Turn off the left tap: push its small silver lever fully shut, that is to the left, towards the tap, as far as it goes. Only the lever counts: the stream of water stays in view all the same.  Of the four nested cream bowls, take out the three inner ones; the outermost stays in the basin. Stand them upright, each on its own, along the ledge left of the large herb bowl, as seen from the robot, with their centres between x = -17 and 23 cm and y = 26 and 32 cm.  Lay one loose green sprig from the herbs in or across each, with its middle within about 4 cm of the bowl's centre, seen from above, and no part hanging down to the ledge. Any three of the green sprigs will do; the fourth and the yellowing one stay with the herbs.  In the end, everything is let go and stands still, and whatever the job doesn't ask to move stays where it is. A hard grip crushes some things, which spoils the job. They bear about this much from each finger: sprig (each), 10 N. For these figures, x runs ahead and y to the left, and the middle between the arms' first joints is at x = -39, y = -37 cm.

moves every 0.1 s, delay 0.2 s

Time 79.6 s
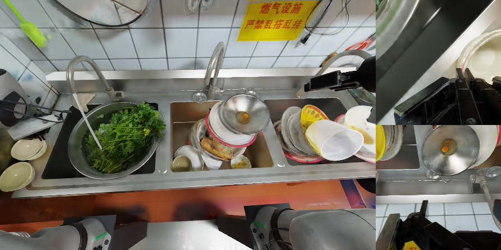C560 R597578325496586551400499494088e596540173 L337662320475595483438471427006e405521261

L497501501
L497501500501501497494
L497502500
L498502499
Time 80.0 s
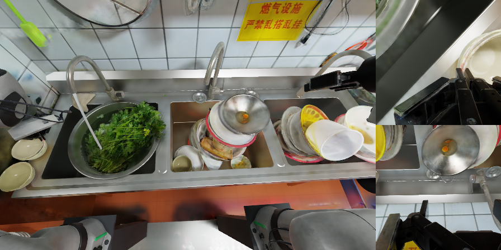C560 R597578325496586551400499494088e596540173 L337663320476596483438471427006e405521262

L499502499
L501502499
L501502499
L501502499
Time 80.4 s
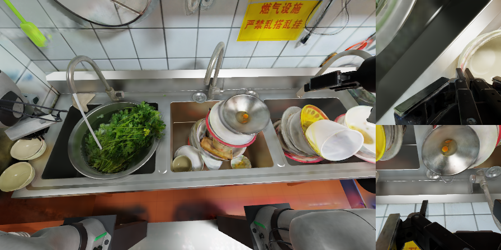C560 R597578325496586551400499494088e596540173 L336663320477596484437473427006e405521262

L501502499
L501501499500500500514
L501500499500500500514
L501497500500500500514
L502494501
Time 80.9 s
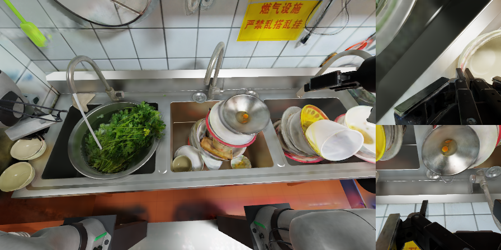C560 R597578325496586551400499494088e596540173 L336663320477596484437473427016e405521262

L502492502
L502492502
L502492502
L502492502
L502492502501500500480
L502492502501500500480
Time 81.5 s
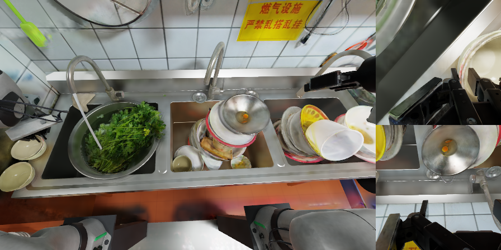C560 R597578325496586551400499494088e596540173 L336663320477596484437473427020e405522263

L502492502501499500480
L502493500500499500493
L502493500500499500493
L501494499500499500493
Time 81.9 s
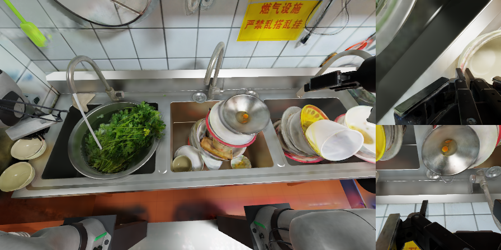C560 R597578325496586551400499494088e596540173 L336663320477596484437473427007e405521263

L500495498
L500496498
L499498498
L499500498
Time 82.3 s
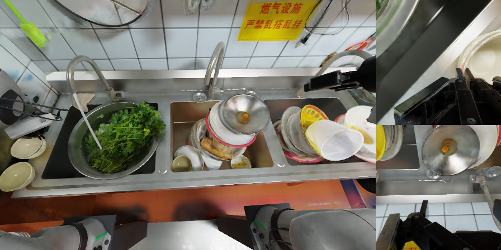C560 R597578325496586551400499494088e596540173 L337661321478596484437474427007e405521261

L500501498
L500502499
L500502499
L500502499
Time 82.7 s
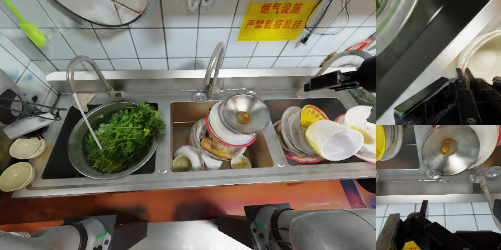C560 R597578325496586551400499494088e596540173 L336661321477596484437473427007e405521261

L500502499
hold
hold
hold
hold
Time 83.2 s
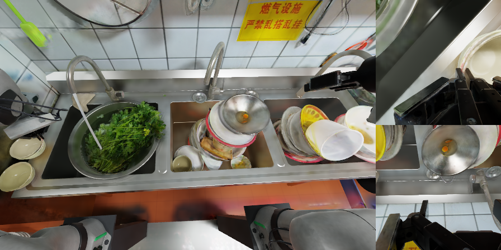C560 R597578325496586551400499494088e596540173 L337661320477596484437473427007e405521261

hold
L499501501501500500515
L499501501501500500515
L499501501501500500515
L499501500500500500505
L500501500
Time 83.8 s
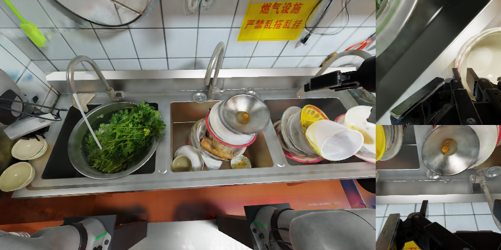C560 R597578325496586551400499494088e596540173 L337661320477596484437473427019e405521261

hold
hold
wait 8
L500501500500500500478
L500501500500500500478
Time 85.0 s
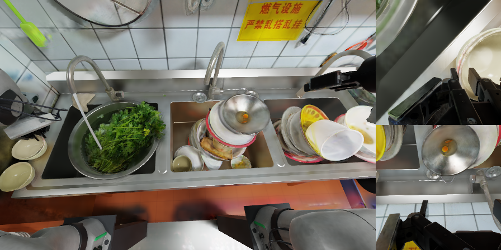C560 R597578325496586551400499494088e596540173 L337661320477596484437473427022e405521261

L500501500500500500479
L500501500500500500495
hold
hold
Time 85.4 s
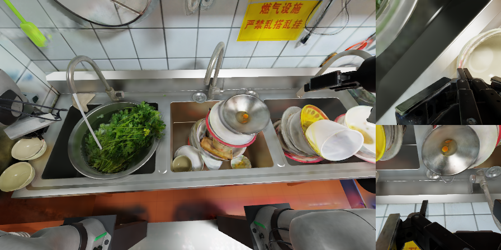C560 R597578325496586551400499494088e596540173 L337661320477596484437473427003e405521261

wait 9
L499498500
L499496500
L499491500
L499486500
L499486500
L499486500
L500486500
L500486500
L500486500
L501489500
L502493500
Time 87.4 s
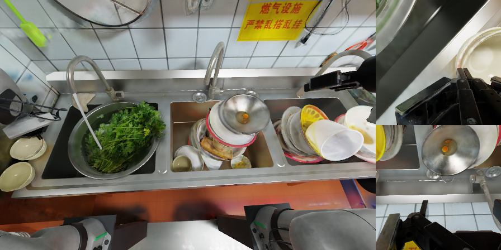C560 R597578325496586551400499494088e596540173 L336659320477596484437472427003e405520259

L503498500
L503502500
L502504499
L501504499
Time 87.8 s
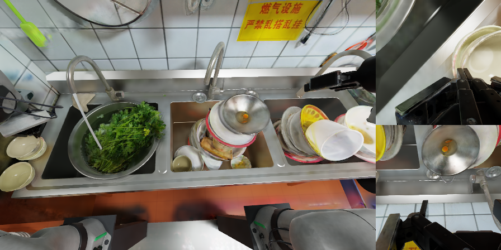C560 R597578325496586551400499494088e596540173 L336657321478596484437474427003e404519257

L499504498
L498503499
L497503499
L497502501
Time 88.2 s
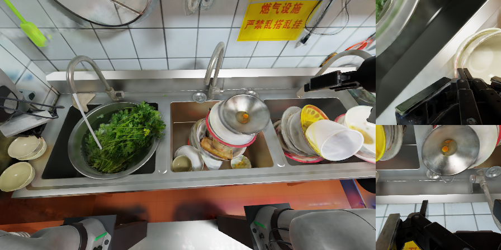C560 R597578325496586551400499494088e596540173 L337657320478596484437473427003e404519257

L498502501
L498502501
L498502501
L498502502
L498501502
L499501501
hold
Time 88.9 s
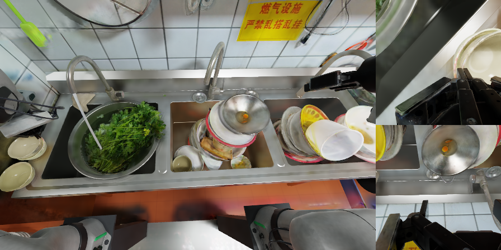C560 R597578325496586551400499494088e596540173 L337658320477596484437473427003e404519257

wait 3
L500495501
L500491501
L500480501
L501469501
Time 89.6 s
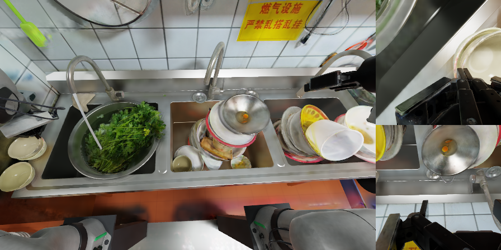C560 R597578325496586551400499494088e596540173 L336658320477596484437473427003e404519257

L504468515501503498497
L507471529503506496497
L508479525502506496497
L509488531502508495497
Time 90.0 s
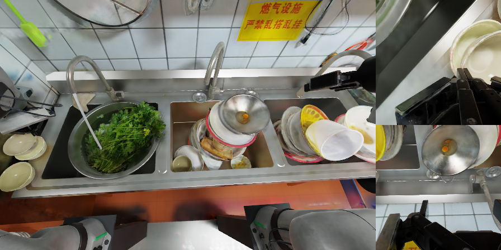C560 R597578325496586551400499494088e596540173 L335653323475596485437472428003e404518256

L511495537502510494497
L510499539501510494497
L505506543501510495497
L502512544501510495497
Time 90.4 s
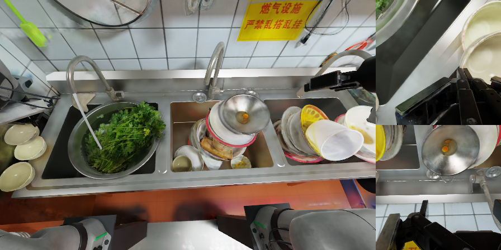C560 R597578325496586551400499494088e596540173 L336648332476597490431476432003e405519256

L500513535500507496497
L498520528500505497497
L498524521500503498497
L499525517500502497497
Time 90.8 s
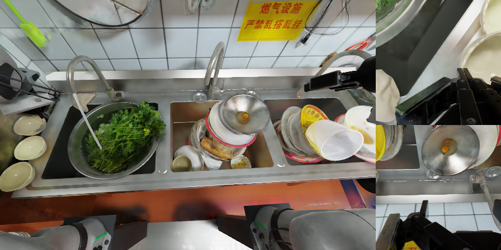C560 R597578325496586551400499494088e596540173 L337650344477597493425478438003e406522264

L500521513500501497497
L501518511501501497497
L501515510501501497497
L502513509501501496497
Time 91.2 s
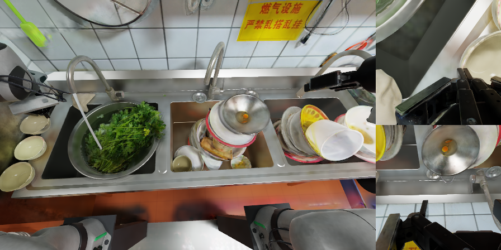C560 R597578325496586551400499494088e596540173 L337656347476597492425477438003e407526270

L503512508501501496497
L503511508501501496497
L503511507501501496497
L503512506501501496497
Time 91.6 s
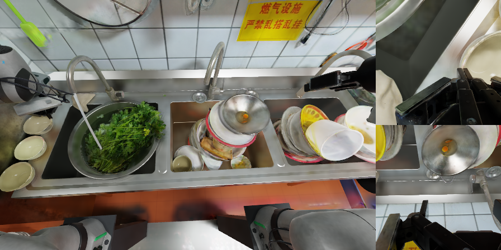C560 R597578325496586551400499494088e596540173 L336659348476597492425477438003e407528273

L503511505501501496497
L503509505501501497497
L503506505501502497497
L503504505502501496497
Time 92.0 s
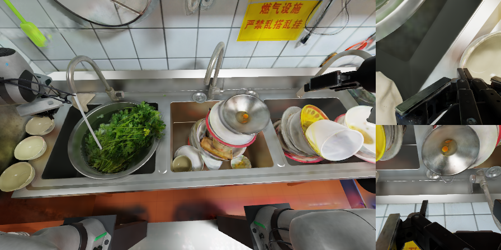C560 R597578325496586551400499494088e596540173 L336662348476597492425477438003e406529275

L503503505502501496497
L503503504501501496497
L502502503501501497497
L502502502
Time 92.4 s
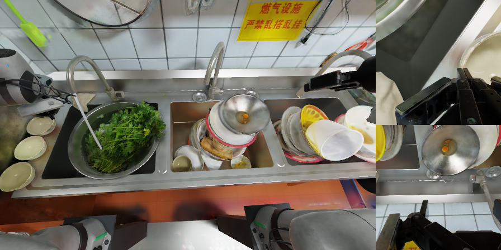C560 R597578325496586551400499494088e596540173 L337662349478597493424478438003e406530275

L502502501
hold
hold
hold
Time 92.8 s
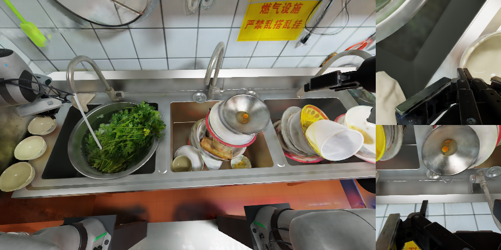C560 R597578325496586551400499494088e596540173 L337663349479598494424480439003e405530275

hold
L501501499500500500517
L501501499500500500517
L501501499500500500517
L500500499500500500505
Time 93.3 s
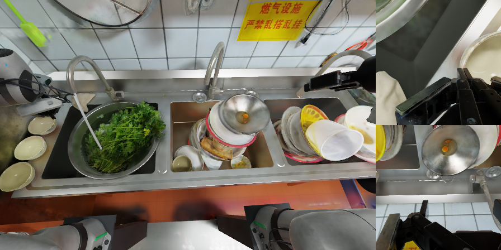C560 R597578325496586551400499494088e596540173 L337663349480598494423480439009e405530275

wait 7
L500495500
L501491500
L504481500
L506472500
L511460496499500500485
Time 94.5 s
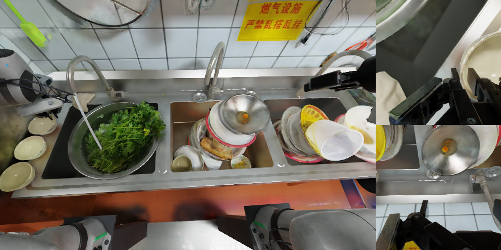C560 R597578325496586551400499494088e596540173 L337662350479598494423480439020e406529275

L515452492498500500485
L513460490498500501485
L510473490
L507486489
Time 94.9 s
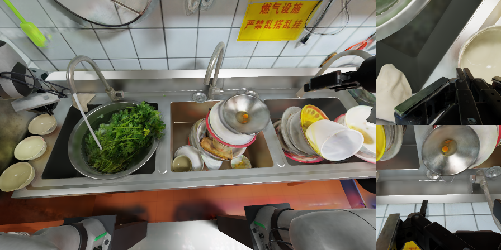C560 R597578325496586551400499494088e596540173 L339652351480598495423482439005e406526271

L504496488497499502500
L503499488497498502500
L503499490497499502496
L503497492498499502514
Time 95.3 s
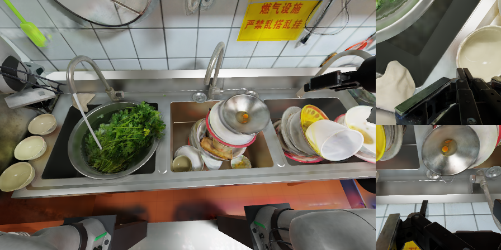C560 R597578325496586551400499494088e596540173 L340650350481598495423482439004e406524267

L503496495
L502496497
L501497498500499499490
L500498499500500499486
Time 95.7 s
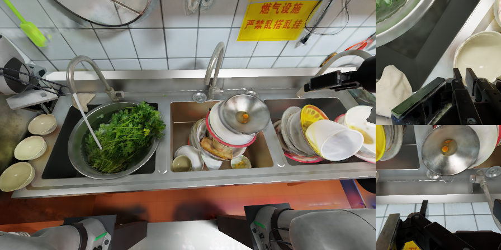C560 R597578325496586551400499494088e596540173 L341650349479597493423479439016e407524267

L499500500500500500486
hold
L499502501
L499501501
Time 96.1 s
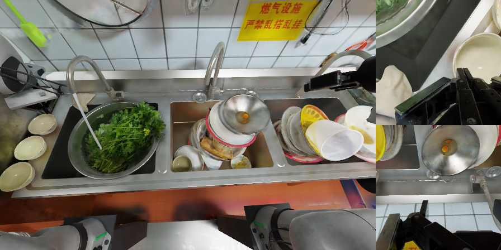C560 R597578325496586551400499494088e596540173 L341649348479598493423480439004e407523266

L499501501
L499501502
L499501502
L499501502
L499501502
L499501502
L499501502
L499501502
L499501502
L499501502
L502501497501499500496
L506501492501498500514
L515500480502495500500
L524498469503493499505
L526496470504494498492
L532492464505493497488
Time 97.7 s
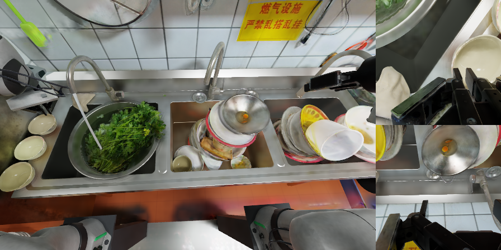C560 R597578325496586551400499494088e596540173 L341650347478597493425478437016e407522264

L534491460506492497500
L537491456506491497500
L532493465505494496500
L536494467505493496494
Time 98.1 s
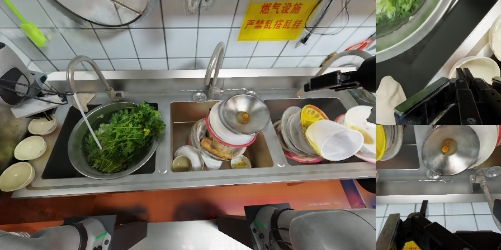C560 R597578325496586551400499494088e596540173 L347649338477597494430479431006e406518256

L537494468506492496514
L539495468506491497500
L547496470506492496500
L552497473506492496492
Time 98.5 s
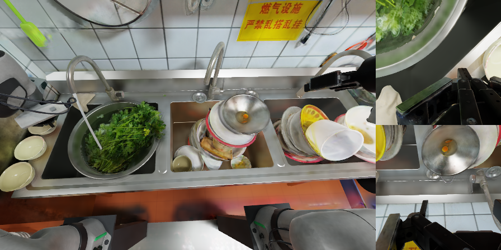C560 R597578325496586551400499494088e596540173 L356649328478597496436482425014e403514242

L553497477505493496486
L554497481505493497486
L553498484504493497500
L553499486504493498500
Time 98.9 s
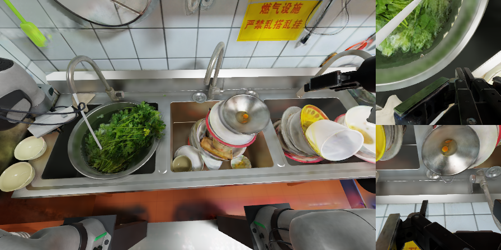C560 R597578325496586551400499494088e596540173 L370649322479598499441487420006e401513232

L538498488503495498500
L538498490502494498500
L540498492503494498494
L546499493503493498514
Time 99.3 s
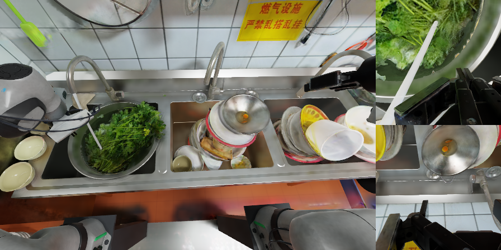C560 R597578325496586551400499494088e596540173 L383650320480598501446490417006e402512228

L552500496503493498500
L554500498503493498500
L554500500502493498492
L554500503502493497486
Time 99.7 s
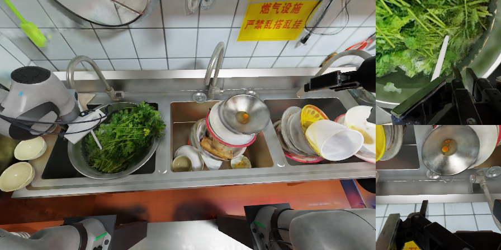C560 R597578325496586551400499494088e596540173 L394650320479598503450492414017e403512227

L553501506501493497486
L551503508501493497500
L547505517500493497500
L543507526499493498500
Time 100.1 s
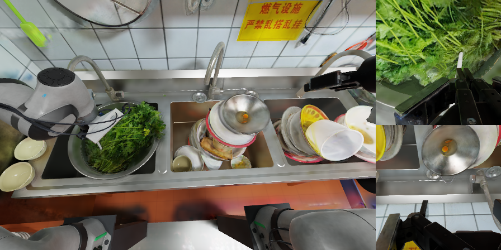C560 R597578325496586551400499494088e596540173 L409650322480598506454496412006e405512228

L534509528499493498500
L524511536498494499494
L517514542498496499514
L512514546497497499500
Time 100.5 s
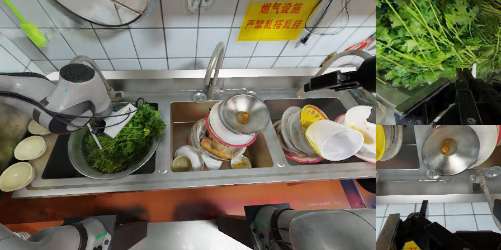C560 R597578325496586551400499494088e596540173 L421649327481598508457498410006e409512234

L509514549497497499505
L507514551497498498491
L506514552497499498486
L504512539497500499500
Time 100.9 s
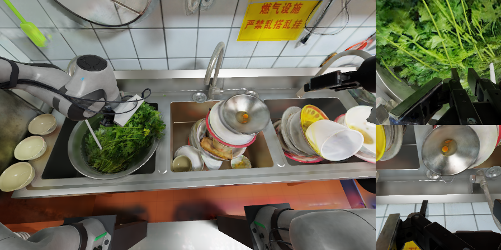C560 R597578325496586551400499494088e596540173 L424652341480598507460499408007e415515246

L502512539497500499500
L501512540497500499500
L501511546497499498500
L501510536496499498495
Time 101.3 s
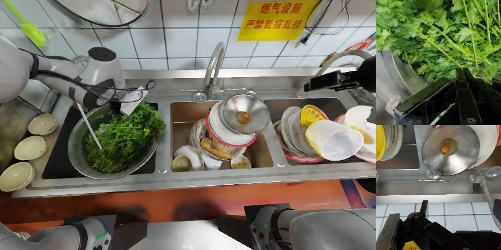C560 R597578325496586551400499494088e596540173 L425654353480598508460499408006e420519256

L501511536496499498514
L502512535496500498500
L503511534496500498505
L503511532496500498492
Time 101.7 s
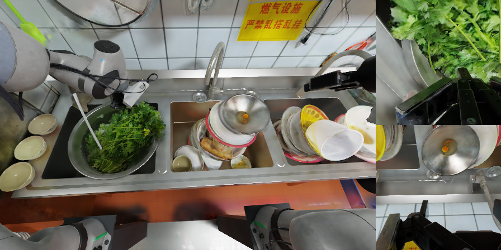C560 R597578325496586551400499494088e596540173 L424655365480598508460499408014e423523264

L503510522496500498487
L504513516496500498500
L504515510496500498500
L504516507496500497500
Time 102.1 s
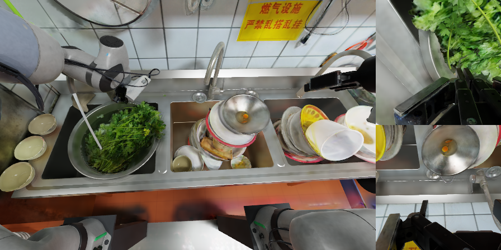C560 R597578325496586551400499494088e596540173 L424657372479598508460499408007e424527270

L503513505496499497500
L503513504497499497500
L503513503497500497500
L504514502497500497500
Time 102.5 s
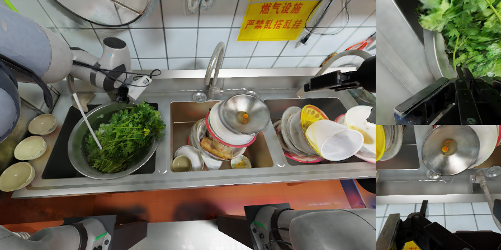C560 R597578325496586551400499494088e596540173 L424660374479598507460498408007e426529273

L504515502497500497500
L504514502498500497500
L504511503498500497500
L504508503498500497500
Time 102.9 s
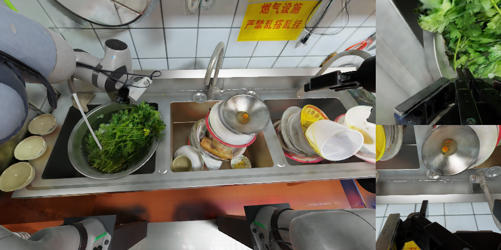C560 R597578325496586551400499494088e596540173 L424662374479598506460497408007e426530274

L504506502498500497500
L504505502498500497500
L504505501498500497500
L503505501498500497500
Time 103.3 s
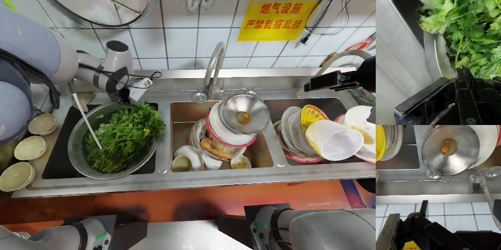C560 R597578325496586551400499494088e596540173 L424663375479598506460497408007e426531275

L501504501
L500502500
hold
hold
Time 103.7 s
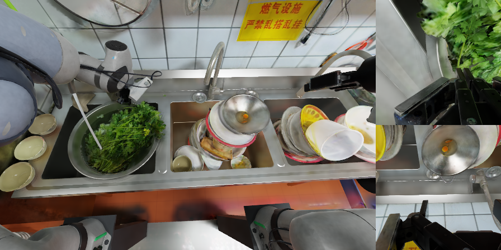C560 R597578325496586551400499494088e596540173 L425665375482598505460497409007e426532276

L501498498
L500498498
L500498498
L500499498
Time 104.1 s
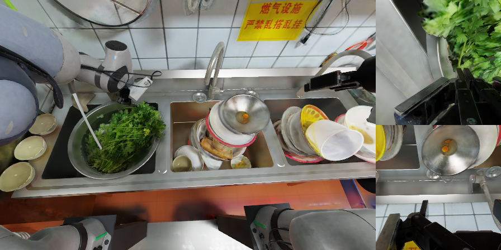C560 R597578325496586551400499494088e596540173 L425665375482598504460497409007e426532277

hold
hold
hold
hold
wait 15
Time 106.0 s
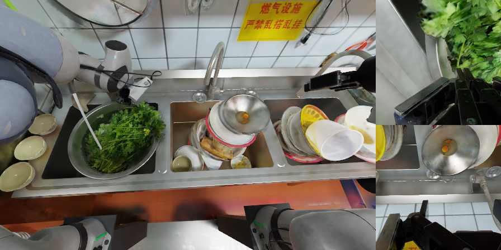C560 R597578325496586551400499494088e596540173 L425665375482598504460496408007e426532276

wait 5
L499500501501499500505
L499500501501499500505
L499500501501499500505
hold
hold
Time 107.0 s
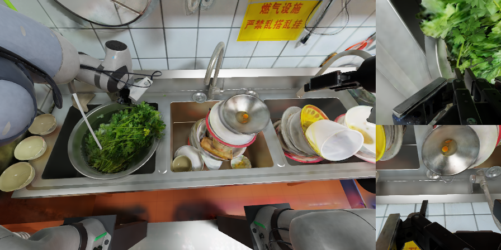C560 R597578325496586551400499494088e596540173 L425665375482598504460496409011e426532276

hold
hold
hold
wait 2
L501500500500500501493
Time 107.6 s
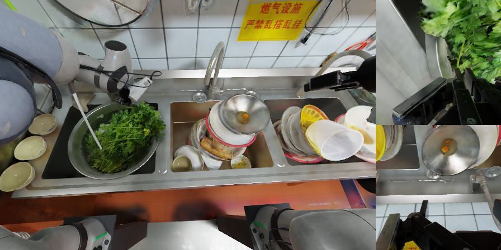C560 R597578325496586551400499494088e596540173 L425665375482598505460497408012e426532276

L501500500500501501493
L500500500500501501493
hold
hold
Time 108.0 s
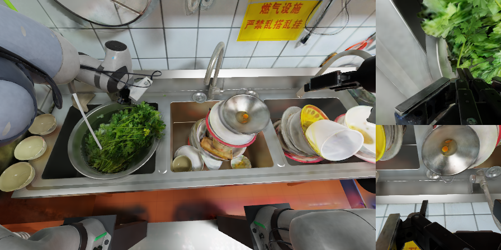C560 R597578325496586551400499494088e596540173 L425665375482598505461497408005e426532276

hold
hold
hold
hold
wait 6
